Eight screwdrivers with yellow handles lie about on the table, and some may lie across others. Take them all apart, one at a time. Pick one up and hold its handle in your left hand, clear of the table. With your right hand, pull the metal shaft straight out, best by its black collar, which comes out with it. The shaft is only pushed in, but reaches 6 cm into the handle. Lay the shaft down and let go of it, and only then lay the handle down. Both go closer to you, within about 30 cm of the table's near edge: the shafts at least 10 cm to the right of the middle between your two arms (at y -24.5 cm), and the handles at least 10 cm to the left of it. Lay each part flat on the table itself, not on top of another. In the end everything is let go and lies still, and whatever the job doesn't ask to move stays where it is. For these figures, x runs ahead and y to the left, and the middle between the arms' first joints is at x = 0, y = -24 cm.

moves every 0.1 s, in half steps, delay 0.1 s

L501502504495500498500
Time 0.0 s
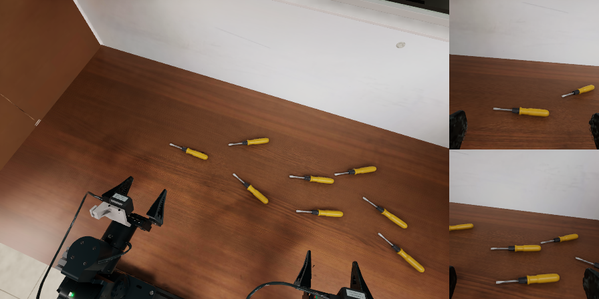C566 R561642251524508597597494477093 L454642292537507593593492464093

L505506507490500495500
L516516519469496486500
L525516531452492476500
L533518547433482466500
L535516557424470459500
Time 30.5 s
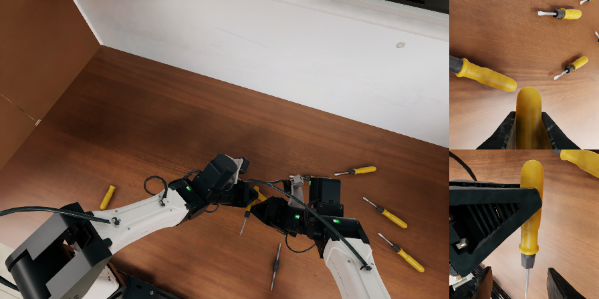C566 R522662278434569528566572477039 L523669291575565513566430474017

R500508489 L497506499
R500506494 L497506497
L499506496
L499506496
L499506496
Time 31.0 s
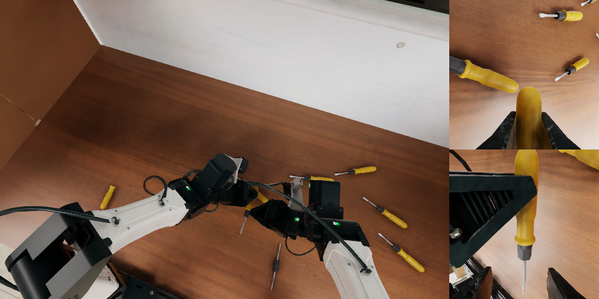C566 R522662277434570527565572476039 L523669292574566514567430475017

L499506496
L499506496
L499504496
L499504496
L499504496
R499502498498498501500 L499504496
R497502497496498501500 L499504496
R488512496494496502500 L499504496
R480522499493494503500 L499504496
R471534503493496503500 L499504496
R460546507493496503500 L499504498
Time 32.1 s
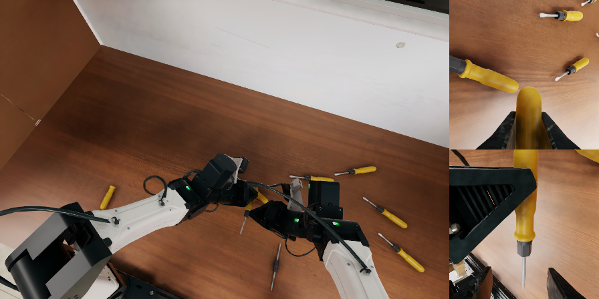C566 R521663276433570526565572476039 L523669292574566513567430475017

R465546505490498502500 L499504498
R474542499487502501500 L499504498
R485532500489502500500 L499504498
R491526499489502500500 L499504498
R496524500489502500500 L499504498
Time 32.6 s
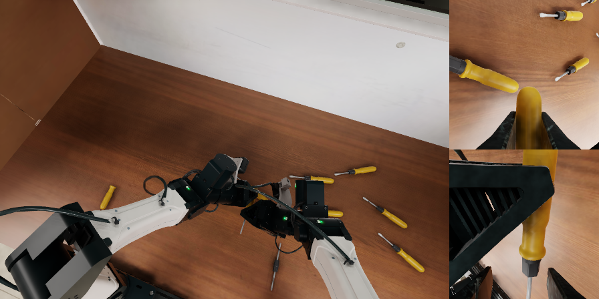C566 R516666277431569524565573479039 L523669292574566513567430475017

R496524501491502499500 L499504498
R496522501491502499500 L499504498
R496522501491502499500
R498516501496502500500
R500506504
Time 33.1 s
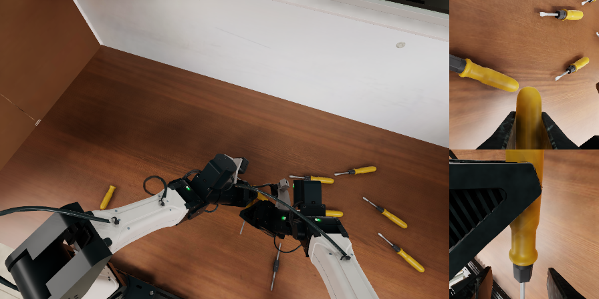C566 R515669277431569522565572476039 L523669291574566513567430475017

hold
hold
hold
hold
hold
hold
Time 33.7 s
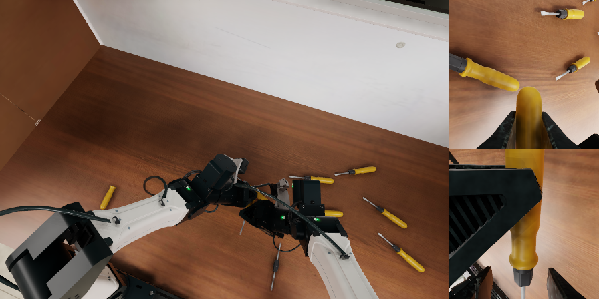C566 R515669277432569522565572475039 L523669291574566513567430475017

hold
R499502498499500498461
R499502498500500500461
R499500498500500500486
R499498498498500501486
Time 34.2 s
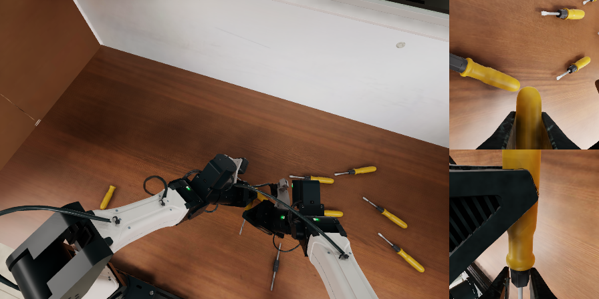C566 R516670277432570522565571475014 L523669291574566513567430475017

R499498498498500501486
R498498494
R496498489
R485498463
R478496438
R469492411 L502492506
R462490397 L501490514506494498490
R472486423 L503488514506496498490
R483486446 L502492510
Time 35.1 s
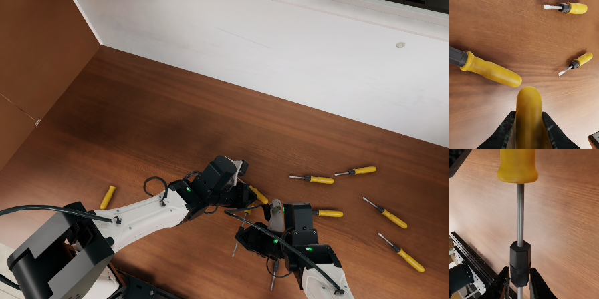C566 R510671262431570520566571475014 L523670290574566512567430475017

R502488471502504495490 L500492506
R515490483500504489490 L502492506
R554494474493504466490 L499492503
R590494462490502446490 L496492501
R631500466493498423490 L462492502503498507490
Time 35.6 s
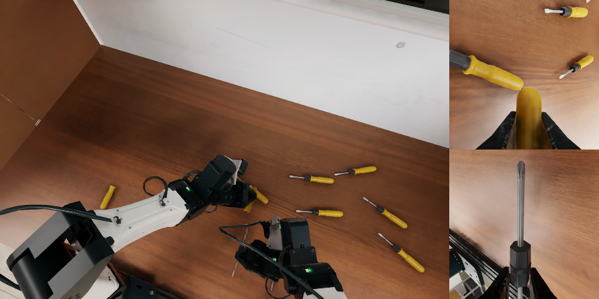C566 R512672249438578511571561466014 L522670291574566513567430475017

R659506478498494406490 L430492502508500514490
R661538478497492405490 L377492503513500523490
R656562475494490408490 L341498500519504531490
R621572480494494429490 L319504498521506537490
R587578475491496450490 L319504498525512537490
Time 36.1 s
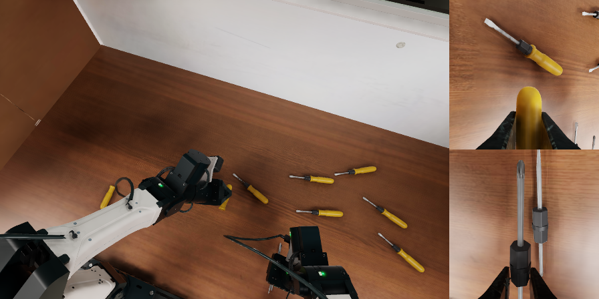C566 R536680240483598501592517464014 L500669293563576517578441478017

R556552484495498470490 L318506496526514539490
R537528490497498482490 L318510496525516542490
R525508497499498487490 L317512494523518542490
R521506498500500489490 L317512494522520545490
R521506498500500489490 L318522492518524547490
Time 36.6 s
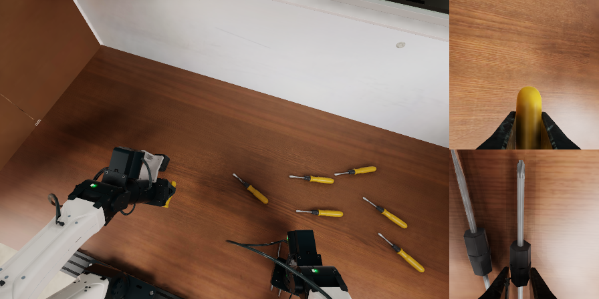C566 R542689238496600498594503465014 L460668295540587528591465476017

R521506498500500489490 L320530491516526547490
R521502498498500490514 L338556486513526544490
R521496498499500492512 L358578483507526540490
R521458498499500492509 L410596477501526530490
R517418500502500493500 L454598475497524519490
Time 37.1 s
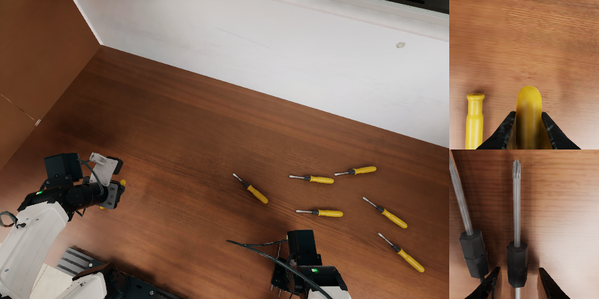C566 R543689237497600496594501465025 L422674297516591539596495473017

R515392522510500494500 L490578474492520507490
R513388544519500495500 L505558474492514501490
R512424536517498493500 L510536481494510500490
R513458527513498495500 L512524480495506498490
R514474520510500494500 L512518482495504498490
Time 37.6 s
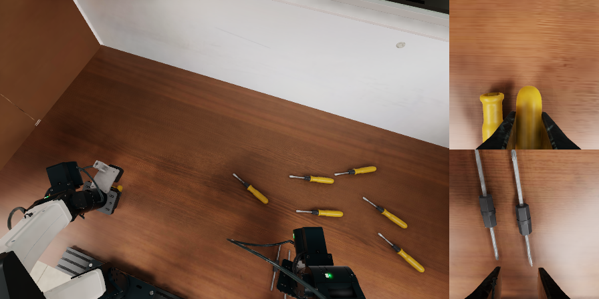C566 R543674236498600495594500465025 L418685296513592538594501466017

R514478518509500494500 L512518482494504496490
R514478518509500494500 L511516485495504498490
R512478519509500494500 L511516485495504498490
R510480515509500496500 L510512487
R508488510506500498500 L508508493
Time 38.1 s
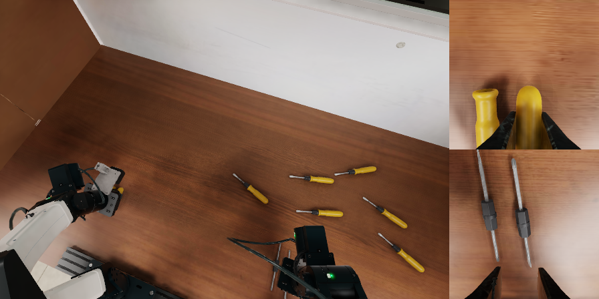C566 R544673238499600497594500465025 L418686295513592536594501465017

R506494504 L505504496
L504502499
hold
hold
hold
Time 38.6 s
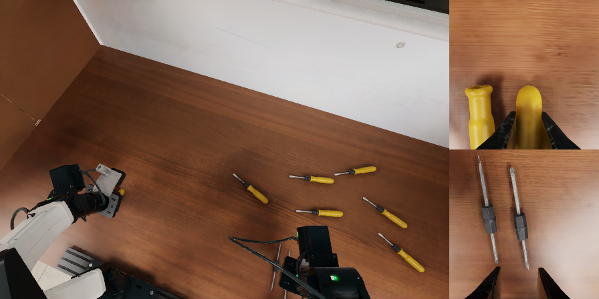C566 R545671239500600499594499465025 L418687294513593535593500464017

L502498499501500497514
L502494499501500497513
L503466501501500497511
L504438500
L519414516504494500500
L531402535509488501500
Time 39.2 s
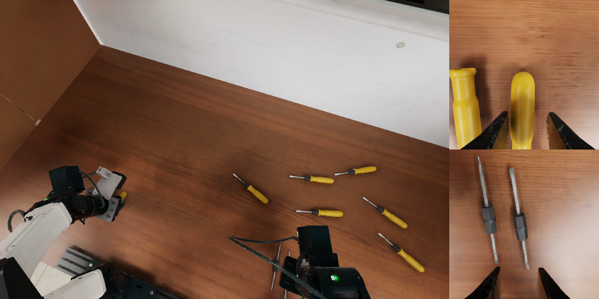C566 R545671239500600499594500465025 L421684290516594530593496464028

L581430531499468496500
L618458522487450494500
L646474516480430493500
L653478517478414494500
L654482521479404495520
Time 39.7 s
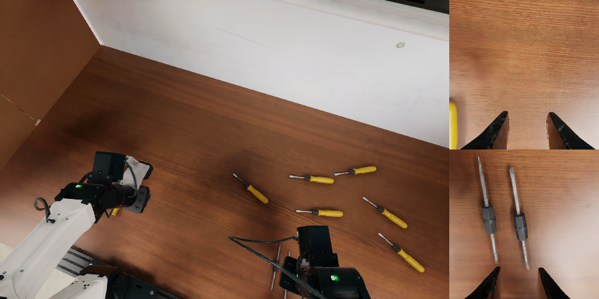C566 R545671239500600499594500465025 L446675292516596524595491471028

L658484524480398497520
L662484524482398498509
L667482527485400500500
L672482527487402501500
L676484526489404500500
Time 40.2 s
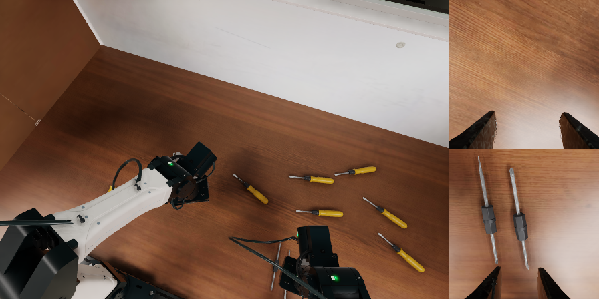C566 R545671239500600499594500465025 L484675293507599510598492517048

L677486525490406502500
L678488522490410502500
L657490518492420501500
L636490513494430500500
L585490509497448499500
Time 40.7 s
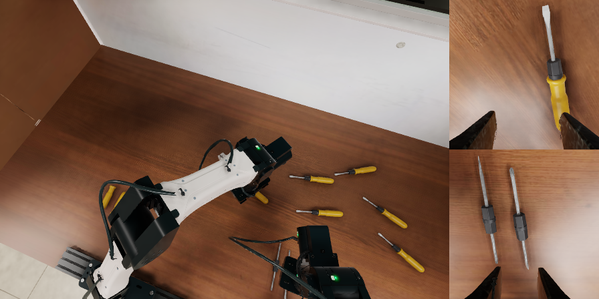C566 R545671239500600499594499465025 L519674296498600501580501560048

L550492508501464497500
L519492503500478500500
L510492505502486499500
L505496502502490499500
L503496501501492502500
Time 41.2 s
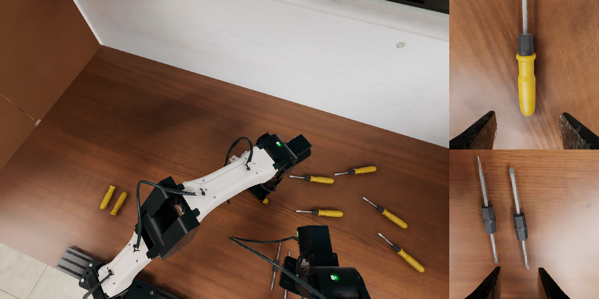C566 R545671239500600499594499465025 L528674297499600500569501572048

L502496499501494502500
L504496500
L504498500
hold
hold
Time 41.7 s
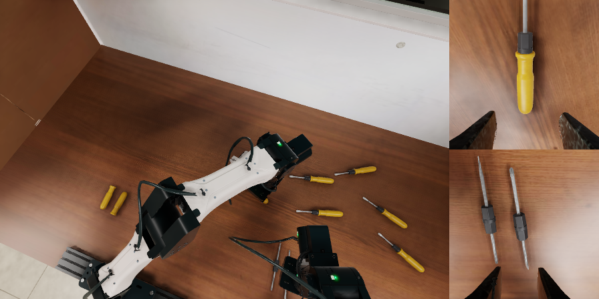C566 R545671239500600499594499465025 L528673297499600500567500574048

hold
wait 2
L501504497
L504510494
L509534486
L514558480
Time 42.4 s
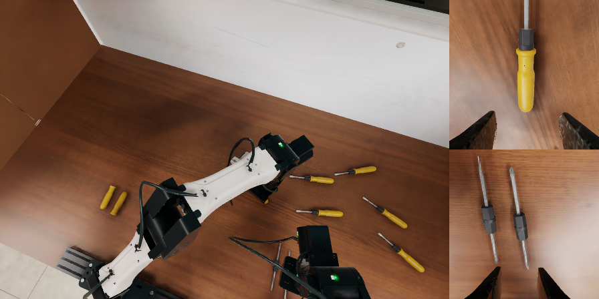C566 R545671239500600499594499465025 L529674296500600500567500574048

L503578480
L492586484497498508500
L486568491497498508500
L485546495
L488524496
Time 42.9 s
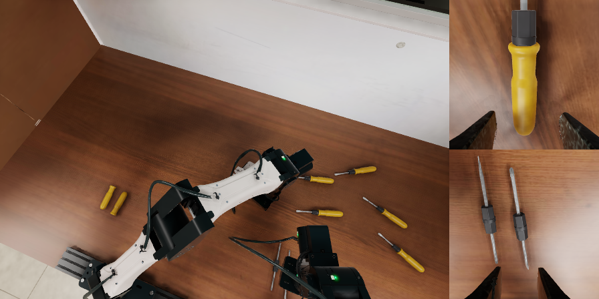C566 R545671239500600499594499465025 L531685293499600500567501574048

L488516498
L488514498
L488514498
L488512498
L488512498
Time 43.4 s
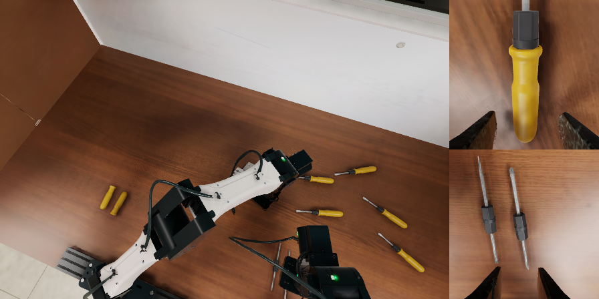C566 R545671239500600499594499465025 L531687293499600500567501574048

L491508499
L496502501
L497498503
L499498503
hold
L499498503
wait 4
L501498502502500499460
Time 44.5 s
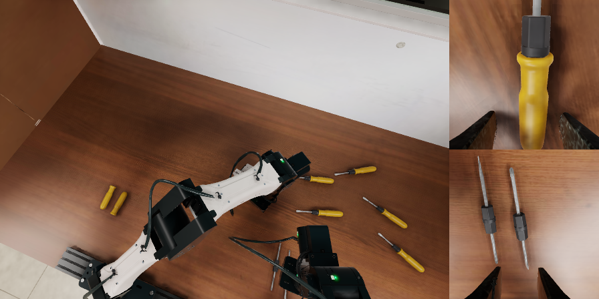C566 R545671239500600499594499465025 L530688293498600499567502574048

L501498502502500499460
L497496497498500501474
L497496497498500501484
L499496496497500499484
L499496496498500501484
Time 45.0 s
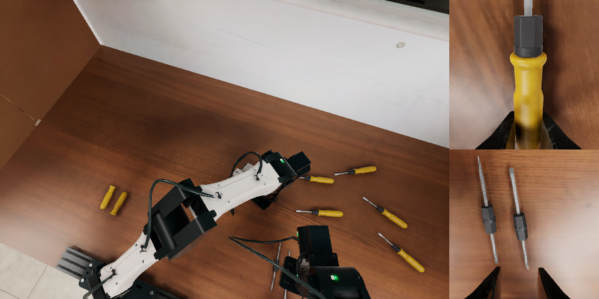C566 R545671239500600499594499465025 L531688294499600501567500574017

R498498501501500502500 L499488496
R497498503501500504500 L499478496
R491494516505500513531 L506444498500502496490
R487488527509498524531 L513410499501504491490
R479484538513496534514 L521388488501520474490
R471482546516494541500 L528376474501536459490
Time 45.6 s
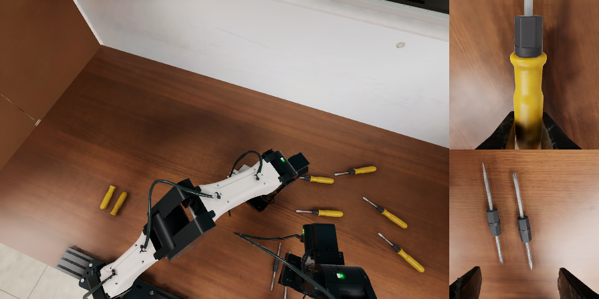C566 R545670241494600500593506463056 L526685291492600497567508573017

R465480553518494547500 L516404438498560445490
R463478553520492550500 L508444411494580440490
R460476552522492551500 L496476386494594440490
R460474552522492551500 L495486377499600438490
R458472553522492551500 L496480375508600432490
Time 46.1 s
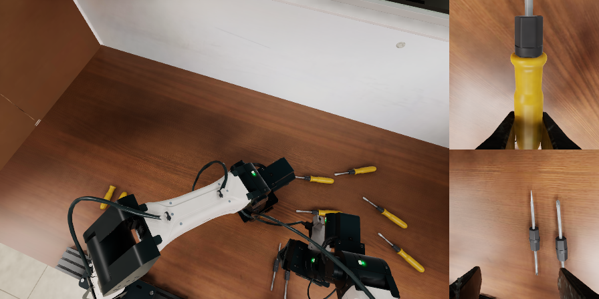C566 R541667250468594510587534463056 L525673278525597495587480544017

R459472555524492551500 L498472374513598428490
R460470552524492551500 L498470380519592428490
R463470549523494549500 L498474385522586431490
R469472540520494539500 L498478408520568447490
R473474530517494532500 L501478431516552459490
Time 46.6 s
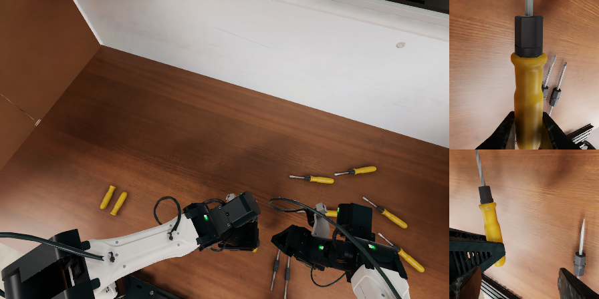C566 R536664259443580519573560468056 L522673257558580483580440492017

R479480519514496520500 L511476461511532472490
R486484514511496513500 L513476478505522481490
R490490508507496508500 L516476487503514486490
R491492506507496506500 L516476492502512488490
R493494505507496506500 L516478492502510488490
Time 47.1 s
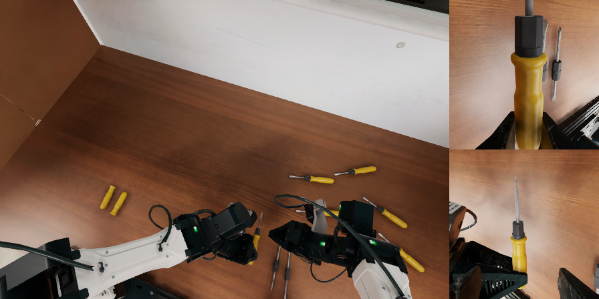C566 R534662262436574522568568471056 L521673251563575478572434479017

R493494505507496506500 L517478493502510488490
R495496504504498505500 L515478494503508490490
R497498503 L512482497502504493490
L511486500502502493490
L510490503
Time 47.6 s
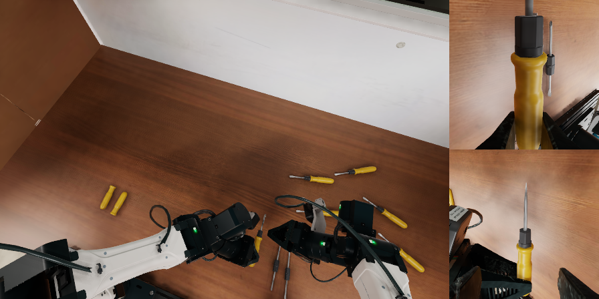C566 R533661263434571523566570473056 L522671250564573475568431475017

L506494504
L503496503
L503496503
L503496503
L503496503
L503496503
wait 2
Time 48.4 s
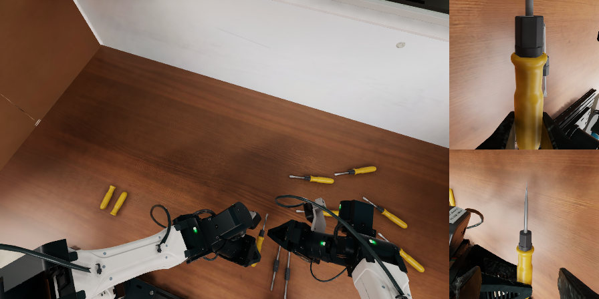C566 R533661263433571523566570474056 L523670250565571475567430475017

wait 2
R501502502
R501504504
R491516510497498499500
R481528518
R468538517
R454546509492498501500
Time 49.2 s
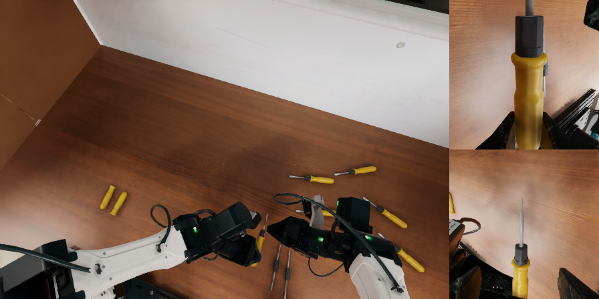C566 R533664267434571525567571476056 L523670250566571475567430475017

R457546493488500503500
R464546480482502503500
R478532476484502502500
R485524478487502501500
R489520478489502500500
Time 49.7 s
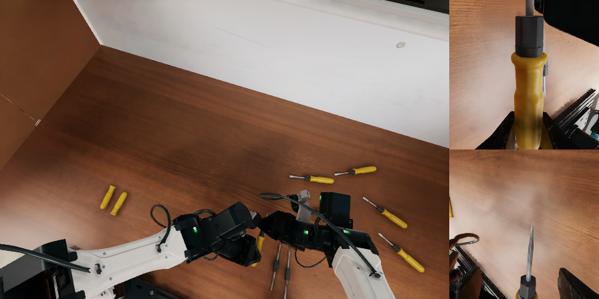C566 R528668270433570525566571477056 L523670250566571475567430475017

R489520477489500500500
R489518478489500500500
R489518478491498499500
R493514481493500498500
R497510488
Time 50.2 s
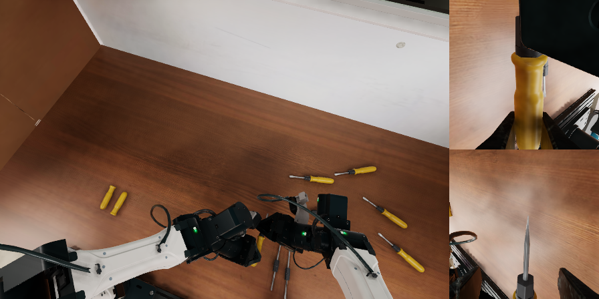C566 R526670268433570523566571475056 L523670250566571475567430475017

R500504496
hold
hold
hold
hold
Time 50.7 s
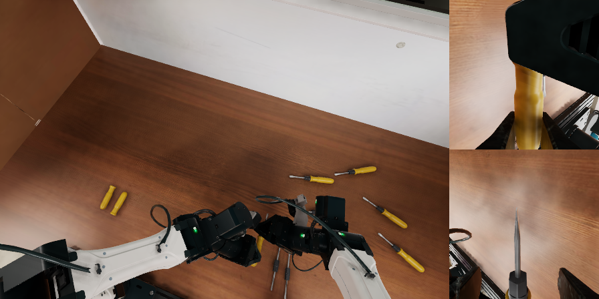C566 R526671267433571521566570473056 L523670250566571475567430475017

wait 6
R500498500500498500460
R500498500500498500460
R501496502502498499466
R501498502500500500483
R503500501499500498490
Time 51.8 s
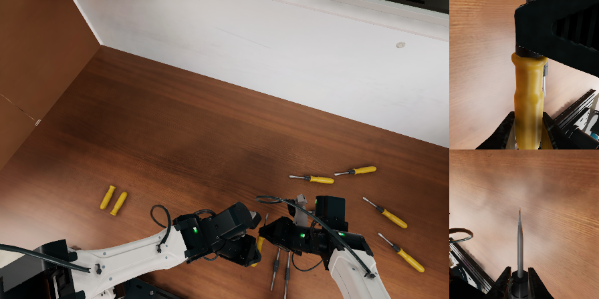C566 R526671267433571521566570473011 L523670250566571475567430475017

R503500501499500498490
R503500501501500497490
R504500509
R505500513
R515500539
R525502563
R534504592 L497502497
R542504608 L497502486496506501490
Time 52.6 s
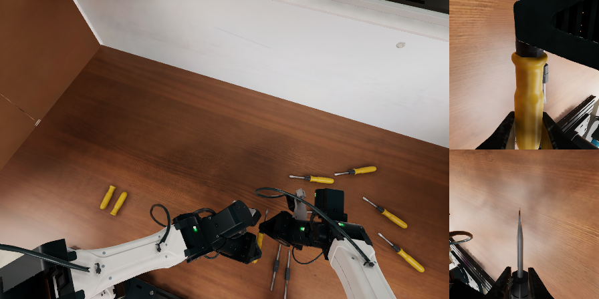C566 R527670272433572519567570473011 L523670252566572479568431476017

R540504590 L496502484496506501490
R530506566 L497502488
R522506528500500500490 L497504497
R521506505499502496490 L496504500
R537506453491502478490 L496504501
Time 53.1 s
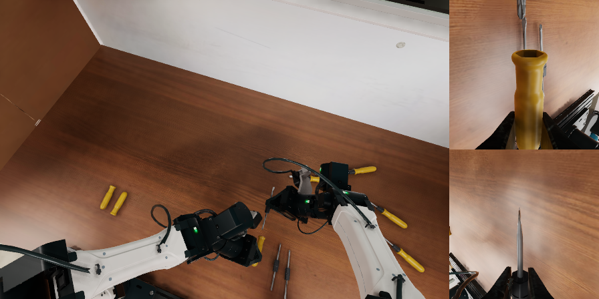C566 R532671285435573520568568474011 L523670250566571476567430475017

R554506414486502458490 L498504501
R572508366481502436490 L497502503
R588514345480500422490 L493502505
R596544333476502417490 L463502515503500507490
R598572335473502416490 L434502524506500515490
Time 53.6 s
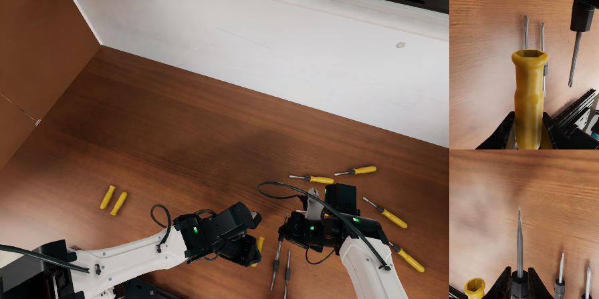C566 R542671263461591511586540468011 L522670250564572475568431475017

R584590364475502430490 L388502544511500522490
R571592401480502443490 L356504559517500528490
R545572444486502465490 L332510566521502531490
R524554463490502480490 L329514567524506534490
R512534480494502490490 L323518569527510535490
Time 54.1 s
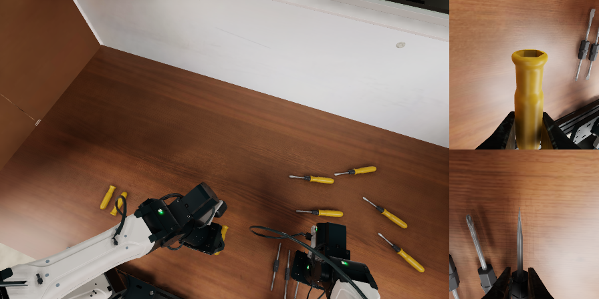C566 R554686243497600501594504466011 L495668258549584479581446476017

R505526479492502497490 L321520570528512538490
R501518480493502498490 L319518571529516540490
R500516483494502500490 L315516570528518543490
R500516483494502500490 L312520574526518545490
R498516484494502500490 L310522575526520545490
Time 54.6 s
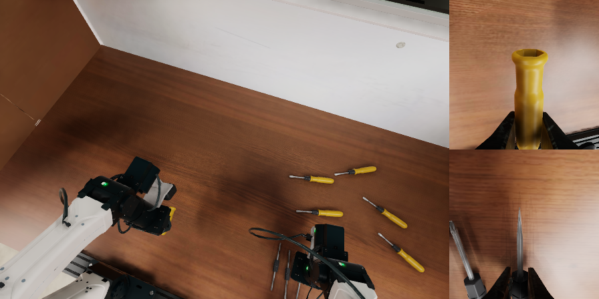C566 R556688242500600501594500466011 L459670271528595489592470474017

R499510487494502500515 L322546566520520546490
R500502494496502501515 L336568552513518544490
R499468498498502501511 L380584528503516535490
R500436500 L421594495493514526490
R508412538508514499500 L458578480489510517490
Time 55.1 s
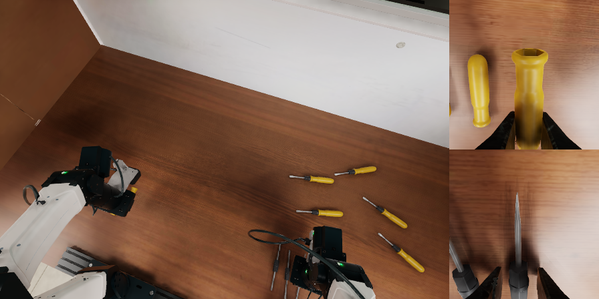C566 R555688237499600493594499466025 L429679286506600505594496467017

R519402581519526495500 L475556475487504511490
R529428622517554495500 L482534477490500508490
R537458649514578497500 L484526481491498506490
R545482669508600499500 L486520480491498506490
R548488677506612500500 L486520482491498506490
